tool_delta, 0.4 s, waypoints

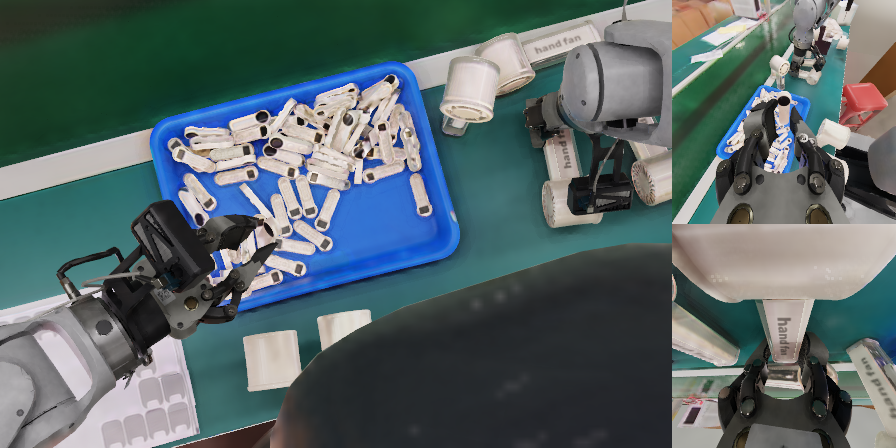R 271 1007 296, -1 99 10, -99 0 -13, 39. L -73 768 113, 77 30 57, 60 0 -80, 15. Camera 1022, 0 99 17, 100 0 0

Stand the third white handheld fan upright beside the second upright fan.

R501501488500500500461 L500500500500500500485
